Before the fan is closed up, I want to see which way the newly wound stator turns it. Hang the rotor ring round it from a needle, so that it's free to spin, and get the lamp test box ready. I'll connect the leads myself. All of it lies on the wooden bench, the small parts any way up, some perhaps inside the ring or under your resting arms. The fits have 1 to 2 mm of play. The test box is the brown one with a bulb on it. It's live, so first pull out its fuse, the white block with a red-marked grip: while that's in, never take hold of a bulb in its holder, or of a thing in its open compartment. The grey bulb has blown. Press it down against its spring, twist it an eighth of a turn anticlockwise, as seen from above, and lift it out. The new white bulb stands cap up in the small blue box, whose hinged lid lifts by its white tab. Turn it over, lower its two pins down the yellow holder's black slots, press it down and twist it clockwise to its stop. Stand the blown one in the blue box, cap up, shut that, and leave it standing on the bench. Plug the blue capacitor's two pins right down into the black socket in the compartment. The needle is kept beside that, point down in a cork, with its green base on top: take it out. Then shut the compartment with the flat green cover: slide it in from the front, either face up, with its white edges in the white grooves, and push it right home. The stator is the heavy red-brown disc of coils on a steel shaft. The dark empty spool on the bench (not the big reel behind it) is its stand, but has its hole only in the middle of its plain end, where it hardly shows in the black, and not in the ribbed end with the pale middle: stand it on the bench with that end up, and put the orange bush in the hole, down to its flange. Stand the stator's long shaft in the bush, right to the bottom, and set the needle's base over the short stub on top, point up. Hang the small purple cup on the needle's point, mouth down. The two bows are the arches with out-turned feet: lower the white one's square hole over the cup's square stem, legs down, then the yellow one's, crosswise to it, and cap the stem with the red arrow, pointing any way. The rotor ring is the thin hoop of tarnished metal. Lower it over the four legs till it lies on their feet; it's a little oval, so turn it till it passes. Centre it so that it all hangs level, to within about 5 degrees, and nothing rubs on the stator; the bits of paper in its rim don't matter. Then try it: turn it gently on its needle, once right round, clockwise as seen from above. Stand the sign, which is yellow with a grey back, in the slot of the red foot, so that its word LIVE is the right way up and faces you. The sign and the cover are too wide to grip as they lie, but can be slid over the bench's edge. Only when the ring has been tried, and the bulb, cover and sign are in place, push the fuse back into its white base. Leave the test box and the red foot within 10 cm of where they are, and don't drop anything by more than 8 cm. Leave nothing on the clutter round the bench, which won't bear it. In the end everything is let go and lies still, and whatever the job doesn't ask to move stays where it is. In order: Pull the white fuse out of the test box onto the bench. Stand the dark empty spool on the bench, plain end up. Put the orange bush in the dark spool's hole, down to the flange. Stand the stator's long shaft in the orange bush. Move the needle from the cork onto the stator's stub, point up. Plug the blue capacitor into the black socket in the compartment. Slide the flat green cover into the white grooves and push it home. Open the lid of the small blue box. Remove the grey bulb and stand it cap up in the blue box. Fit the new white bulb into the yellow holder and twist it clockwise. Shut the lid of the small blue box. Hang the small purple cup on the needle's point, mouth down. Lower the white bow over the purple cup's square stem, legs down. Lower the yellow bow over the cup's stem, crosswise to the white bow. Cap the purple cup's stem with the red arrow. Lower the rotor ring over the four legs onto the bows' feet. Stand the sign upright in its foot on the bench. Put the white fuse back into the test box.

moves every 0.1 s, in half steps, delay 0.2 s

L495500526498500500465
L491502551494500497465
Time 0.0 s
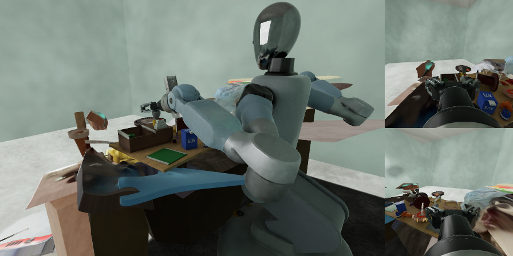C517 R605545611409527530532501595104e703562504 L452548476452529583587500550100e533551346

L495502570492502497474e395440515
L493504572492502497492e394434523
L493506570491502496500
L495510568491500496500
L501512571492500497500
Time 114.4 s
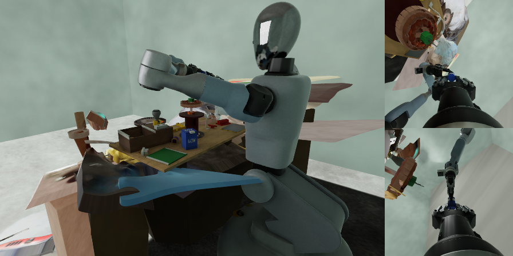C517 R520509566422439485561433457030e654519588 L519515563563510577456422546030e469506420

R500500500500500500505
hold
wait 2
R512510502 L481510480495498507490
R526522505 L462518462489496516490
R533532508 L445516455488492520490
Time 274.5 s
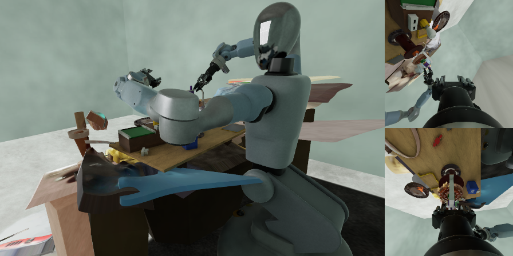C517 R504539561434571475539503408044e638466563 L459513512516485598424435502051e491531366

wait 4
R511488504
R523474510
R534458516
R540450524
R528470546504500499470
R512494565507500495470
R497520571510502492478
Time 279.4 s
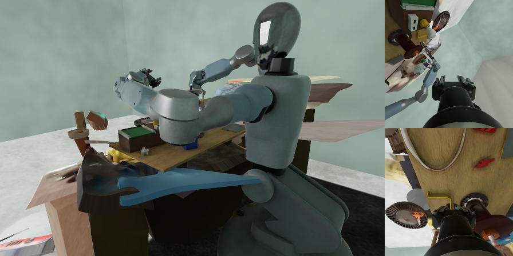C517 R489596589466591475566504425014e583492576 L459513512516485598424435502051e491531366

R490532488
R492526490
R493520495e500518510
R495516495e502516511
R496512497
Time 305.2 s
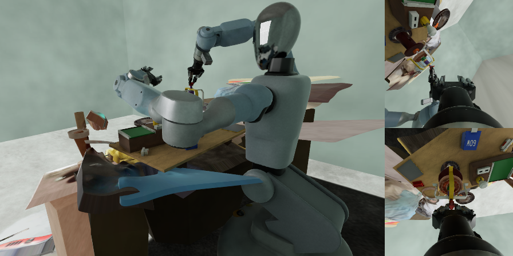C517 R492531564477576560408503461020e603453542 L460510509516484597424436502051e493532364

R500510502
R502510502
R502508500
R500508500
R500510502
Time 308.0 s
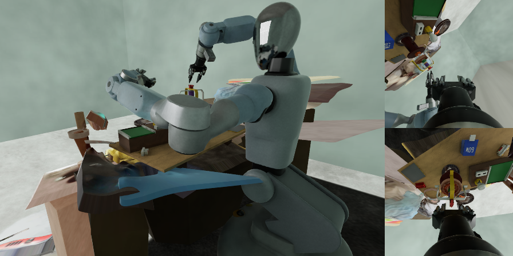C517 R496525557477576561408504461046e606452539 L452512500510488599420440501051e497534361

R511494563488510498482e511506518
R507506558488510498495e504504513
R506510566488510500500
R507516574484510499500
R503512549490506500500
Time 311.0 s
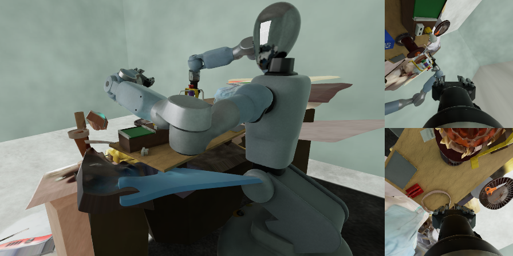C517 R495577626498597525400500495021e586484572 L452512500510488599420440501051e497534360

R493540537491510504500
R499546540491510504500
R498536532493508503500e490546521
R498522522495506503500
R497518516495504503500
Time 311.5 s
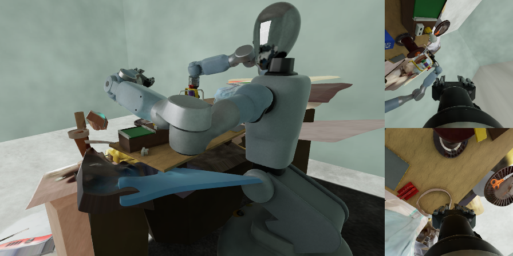C517 R494586634497598520400497502021e582493576 L452512500510488599420440501051e497534360

R497514518496504501500
R497516516496504501500
R498514512
R499510508498502502500
R499508508
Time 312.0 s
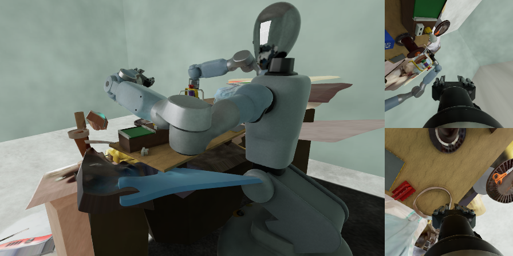C517 R494590638496599516400496505021e580499578 L452512500510488599420440501051e497534360

R499508508498502502500
R499508506
R499508506496502501500
R497506504
R499502504
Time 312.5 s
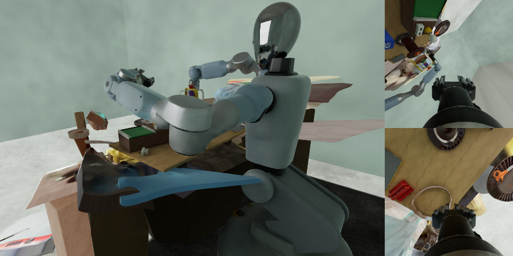C517 R494592639496599514400495506021e580502579 L452512500510488599420440501051e497534360

hold
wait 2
R498514500
R496528501500498500500
R496540501502496498500
R497540504
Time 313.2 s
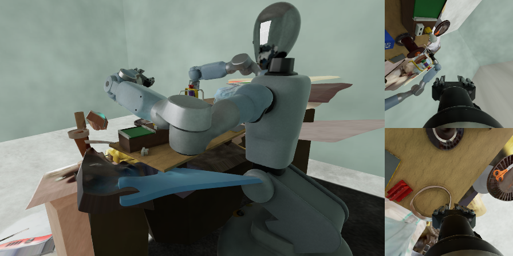C517 R493595640495599514400494506021e579504579 L452512500510488599420440501051e497534360

R500536502
R501530504
R501522506
R499518504
R499516504e503518507
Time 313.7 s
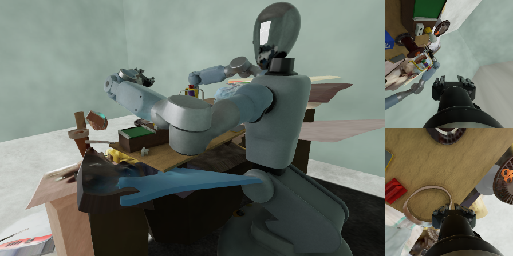C517 R493602640495599514400495505021e577508580 L452512500510488599420440501051e497534360

R499512504e505516507
R500510502
R501510504
R501512504
R500512502
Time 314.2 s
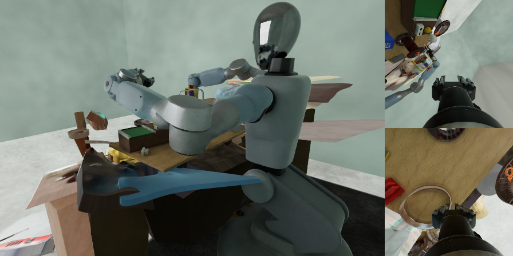C517 R492605641496599515400495505021e577511580 L452512500510488599420440501051e497534360

R500506502
hold
R502500502500498500480
R502502502500498500480
R502502502500500500489
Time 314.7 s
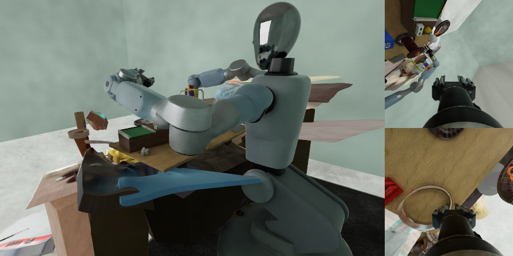C517 R492607641496599514400495504012e577512581 L452512500510488599420440501051e497534360

R500502502500500500495
R500502502500500500495
R500502500500500500495
hold
hold
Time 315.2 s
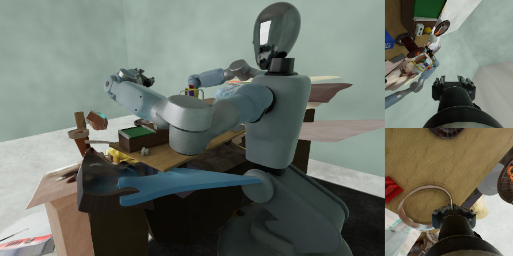C517 R492607641496599515400495504006e577511580 L452512500510488599420440501051e497534360

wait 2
R500484498
R500468498
R500444500
R498430502
R504420489501498506496
R512416478500494510496
R526408458498490510497
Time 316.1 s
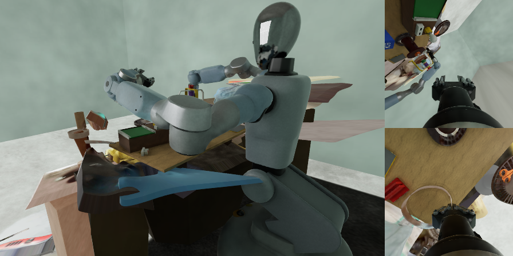C517 R493593639493599514400493503005e584503580 L452512500510488599420440501051e497534360

R529404444500488512497
R527398440499488514497
R530402436499488514497
R528404436499488514497e596458498
R528402436497486514497e591468494
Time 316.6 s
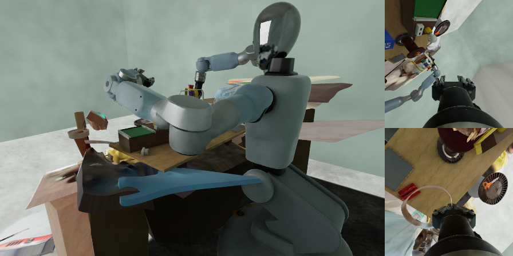C517 R500572628482598512402483496005e602488581 L452512500510488599420440501051e497534360

R527404432498486512497
R527404430498486512497
R526410424498486510497
R527414422496486509497
R520418414497484508497
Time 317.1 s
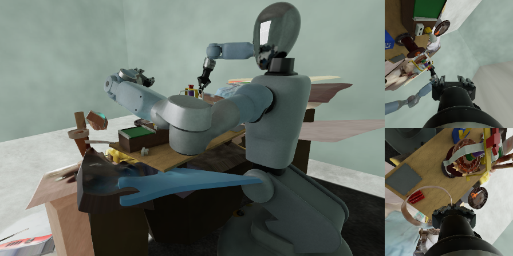C517 R508547608470595506405472484005e623480578 L452512500510488599420440501051e497534360

R516422415499484506497
R505426409499484504497
R499428406500482502497e511460463
R485432408506480501497e492452458
R475434414510480502497
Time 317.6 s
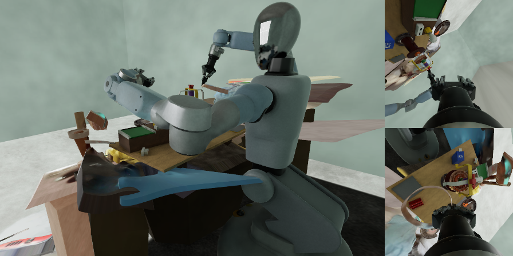C517 R509529584467594499410468471005e629474572 L452512500510488599420440501051e497534360

R467450427510480500497
R462460440511482498497
R459464448511484498497e457462459
R475476471508492499497e476470467
R470484476509492498497
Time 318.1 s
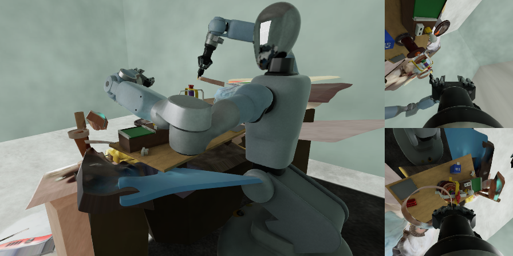C517 R501520567468595501415472455005e622466565 L452512500510488599420440501051e497534360

R458490466511486496497
R444490449513482494497
R467488471509490498497
R470504476505490495497
R461516470506488489497
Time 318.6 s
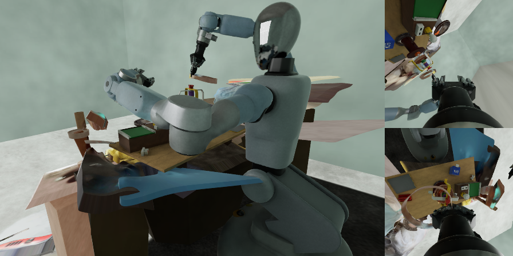C517 R492519557471596506420480444005e607461557 L452512500510488599420440501051e497534360

R450526454506484487497
R466512473503490492497
R477516481501494492497
R475524481501492492497
R475528473502490490497
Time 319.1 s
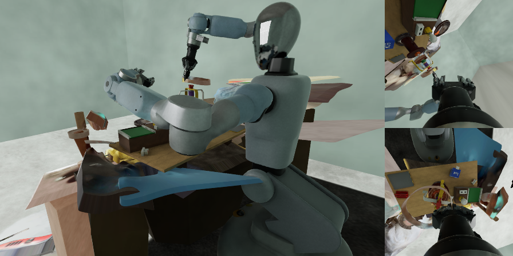C517 R483526549480598507425489435005e594462553 L452512500510488599420440501051e497534360

R479520482501494492497
R482514487501496496497e467516502
R489508492499496496497e478516508
R493508495
R494508497
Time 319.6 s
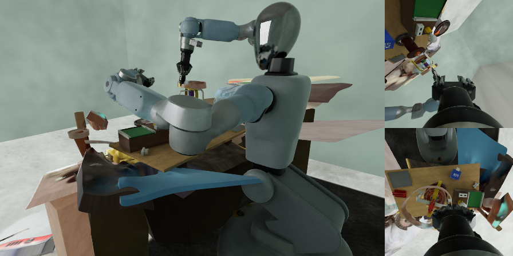C517 R480532545486599506428494431005e587464552 L452512500510488599420440501051e497534360

R496508497
R498508498
R500508500
R500508500502498498497
R498508500e490510508
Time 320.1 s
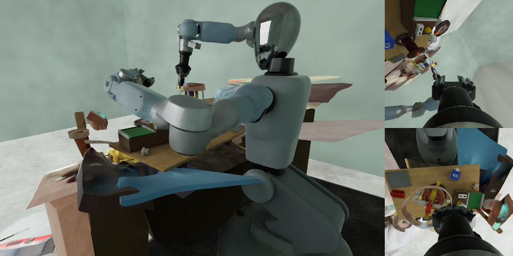C517 R478534543485599506428493431005e585466553 L452512500510488599420440501051e497534360

R498506500e492510509
R500500500
R502494502
R502494502
R502494502
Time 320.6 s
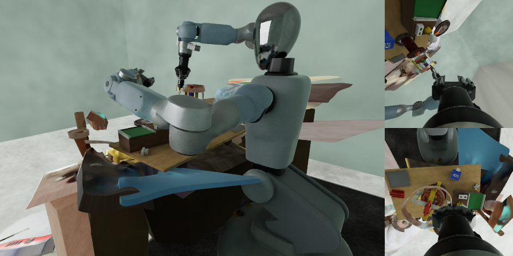C517 R478536543486599506428494430005e583467553 L452512500510488599420440501051e497534360

R502496502
R500496502
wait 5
R500502500505504495497
R500506502510506492497
R498510498507506493497
R500512502505504495497
R500512502505504495497
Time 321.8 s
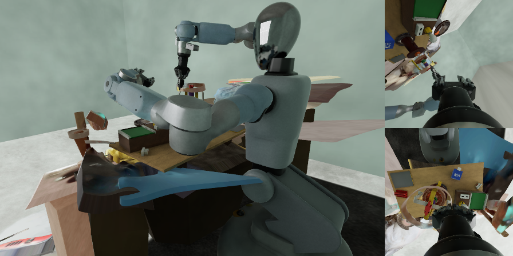C517 R478537544491599512426501433005e581467551 L452512500510488599420440501051e497534360

R500510500
R500512500
R502514502
R502516502
R502514500
